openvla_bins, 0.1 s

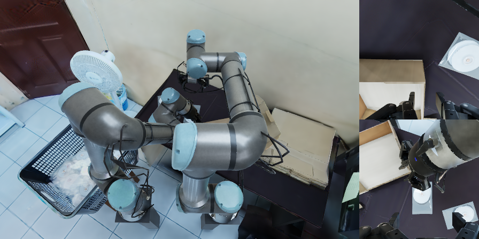R 72 -157 1055, 2 54 84, -98 -15 12, 88. L 116 7 1137, 53 37 76, -20 -82 54, 39. Camera 1064, -2 -54 -84

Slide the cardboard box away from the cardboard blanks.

128 128 128 128 128 128 255 132 130 133 128 128 128 114
